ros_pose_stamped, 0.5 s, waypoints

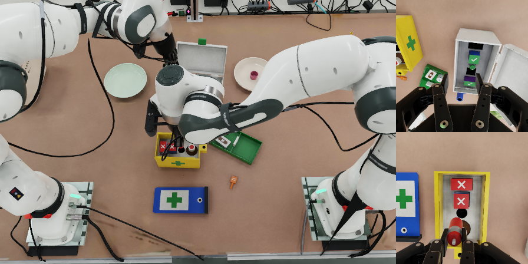R 175 60 182, -4 -1 -100, 100 -5 -4, 23. L 430 75 248, -10 -23 -97, 99 -7 -8, 50. Camera -231 7 1070, 44 -1 -90, -3 -100 0
right_pose: {position: {x: 0.1749, y: 0.0603, z: 0.1821}, orientation: {x: -0.724, y: -0.689, z: 0.017, w: 0.010}}
right_gripper: {position: 0.0229}
left_pose: {position: {x: 0.4297, y: 0.0745, z: 0.2478}, orientation: {x: 0.721, y: 0.681, z: -0.115, w: 0.052}}
left_gripper: {position: 0.0503}

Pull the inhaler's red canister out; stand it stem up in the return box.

right_pose: {position: {x: 0.1792, y: 0.0573, z: 0.1794}, orientation: {x: -0.726, y: -0.687, z: 0.002, w: 0.001}}
right_gripper: {position: 0.0004}
left_pose: {position: {x: 0.4469, y: 0.0076, z: 0.2045}, orientation: {x: 0.748, y: 0.664, z: -0.020, w: 0.010}}
left_gripper: {position: 0.0504}
